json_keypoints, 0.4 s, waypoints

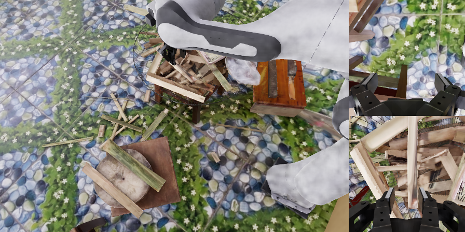R 601 -314 393, -6 -3 -100, -23 -97 4, 36. L 322 274 317, -2 2 -100, -100 2 2, 85. Camera 321 63 987, 24 -30 -92, -80 -60 -2
{"right": {"points": [608.7, -310.8, 512.7, 607.2, -286.8, 391.9, 594.6, -341.5, 394.2]}, "left": {"points": [325.1, 272.0, 437.0, 269.9, 275.1, 318.3, 374.8, 273.5, 315.8]}}

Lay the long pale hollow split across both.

{"right": {"points": [623.7, -333.3, 512.4, 618.5, -306.8, 392.1, 607.0, -361.9, 393.6]}}
